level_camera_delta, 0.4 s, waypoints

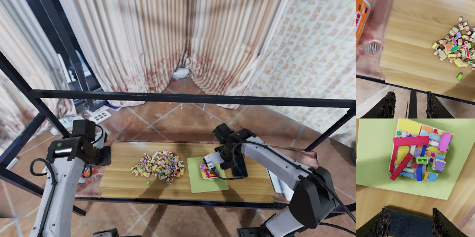R 211 712 350, -6 99 10, -34 -12 93, 39. L -295 593 306, -6 93 36, 98 0 18, 31. Camera 843, 1 74 67, 100 -1 0

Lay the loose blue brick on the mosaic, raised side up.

R507490485500500500501 L500500500500500500499
